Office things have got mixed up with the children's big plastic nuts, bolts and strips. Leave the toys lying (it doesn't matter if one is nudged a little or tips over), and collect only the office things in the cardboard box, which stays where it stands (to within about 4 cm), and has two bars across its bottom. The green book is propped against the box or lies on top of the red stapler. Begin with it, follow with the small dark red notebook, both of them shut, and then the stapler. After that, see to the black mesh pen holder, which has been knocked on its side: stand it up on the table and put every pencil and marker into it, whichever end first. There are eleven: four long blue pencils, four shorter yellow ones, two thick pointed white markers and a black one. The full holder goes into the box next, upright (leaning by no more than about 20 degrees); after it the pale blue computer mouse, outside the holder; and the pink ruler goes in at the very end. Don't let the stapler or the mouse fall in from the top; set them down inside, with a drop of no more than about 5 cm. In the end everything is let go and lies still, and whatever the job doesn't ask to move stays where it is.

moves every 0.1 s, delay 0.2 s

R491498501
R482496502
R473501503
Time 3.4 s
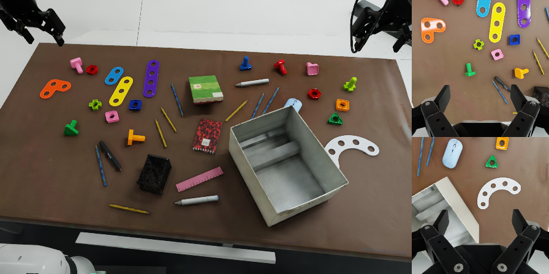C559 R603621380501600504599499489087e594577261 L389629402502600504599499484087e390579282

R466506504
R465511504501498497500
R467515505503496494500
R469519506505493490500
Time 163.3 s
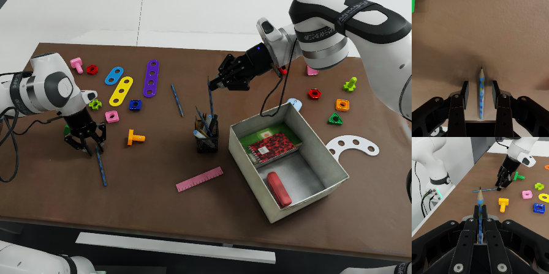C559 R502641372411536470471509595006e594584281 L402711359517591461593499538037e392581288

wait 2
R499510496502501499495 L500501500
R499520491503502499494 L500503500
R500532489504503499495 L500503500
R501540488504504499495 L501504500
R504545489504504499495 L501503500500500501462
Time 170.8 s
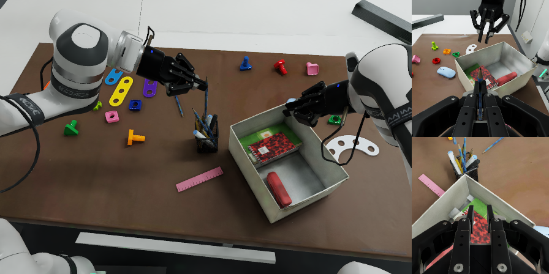C559 R552647356437571531545500590021e571582220 L500633366589545488487498401006e389577269

L503497501
hold
hold
hold
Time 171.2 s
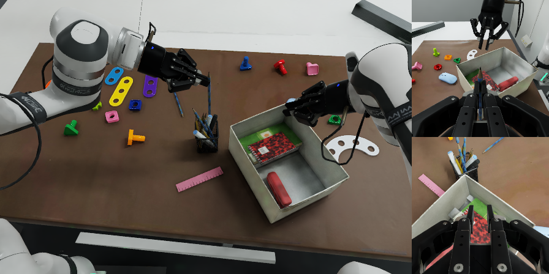C559 R552647357437571531544501590021e571581220 L501630367590542488486500401006e389577270

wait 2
L500512491505497498494
L502523482510495496494
L501529478511494497494
L499537471512492498494
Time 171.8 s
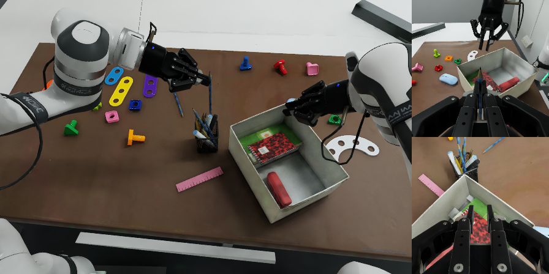C559 R552647357437571531544501590021e571581220 L502631367591541489487502401006e389577270

L496538469513491498494
L494534471513491498494
L492538477510492499494
L491541485507493499494
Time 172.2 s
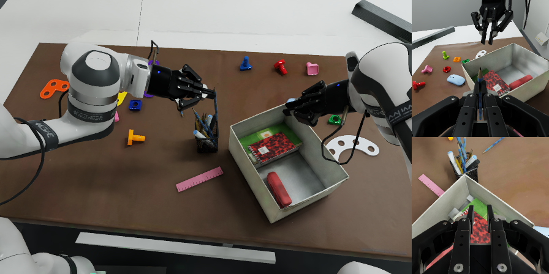C559 R552647357437571531544501590021e571581220 L505641363593537501495515401006e388577267

L491544494504495500494
L493548500502497501494
L496538502501498502494
L497536506
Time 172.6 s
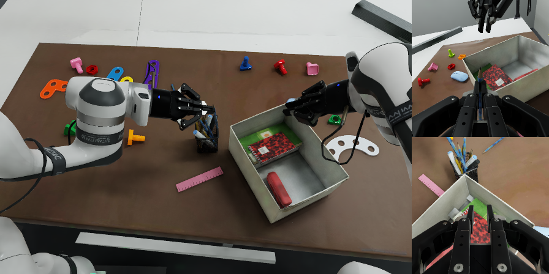C559 R552647357437571531544501590021e571581220 L504652360594534509501521402006e387577266

L495545507500499504494
L495550508500499505494
L495551508499499505494
L497533505500500503494
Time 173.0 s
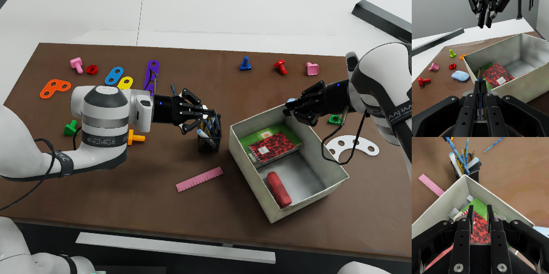C559 R552647357437571531544501590021e571581220 L505658361594532510503522403006e390577269

L498515504
L497503503500500501514
L497498503500499500514
L497498502500499500514
